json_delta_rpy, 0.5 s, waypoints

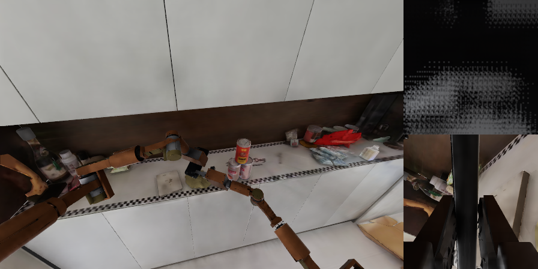R 606 31 95, 47 88 -3, 43 -26 -87, 8. L 656 41 120, 44 -26 -86, -50 -87 0, 76. Base. Camera 114 4 618, 86 1 -52, 0 -100 -2

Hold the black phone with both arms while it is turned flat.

{"right": {"position": {"x": 1.5, "y": -1.3, "z": 1.2}, "rotation": {"roll": 8.6, "pitch": 14.0, "yaw": 1.0}, "grip": 0.04}, "left": {"position": {"x": 4.4, "y": -5.5, "z": -9.4}, "rotation": {"roll": 8.6, "pitch": 14.2, "yaw": 0.9}, "grip": 0.83}, "base": {"forward": 0.1, "left": 0.0, "turn_left": 0.0}}
